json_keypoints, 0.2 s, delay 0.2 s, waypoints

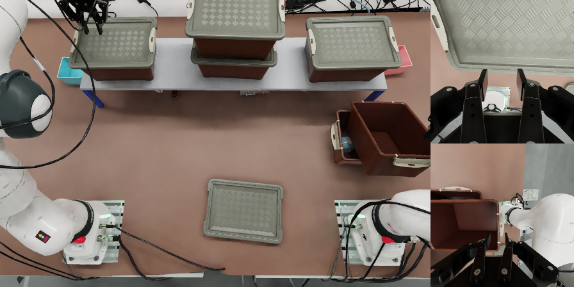R 192 -556 346, -40 15 -90, -91 4 41, 40. L 563 433 390, -30 8 -95, -2 -100 -8, 40. Camera -43 32 1036, 32 2 -95, 0 -100 -3
{"right": {"points": [239.8, -574.9, 454.3, 219.3, -557.6, 333.6, 164.9, -555.0, 357.9]}, "left": {"points": [598.5, 423.6, 504.4, 562.4, 403.3, 387.8, 563.4, 463.3, 392.6]}}

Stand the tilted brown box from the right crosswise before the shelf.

{"right": {"points": [223.1, -569.0, 411.9, 201.8, -551.4, 291.3, 147.6, -548.5, 316.2]}, "left": {"points": [597.9, 423.3, 504.7, 561.7, 403.3, 388.1, 562.8, 463.1, 393.0]}}
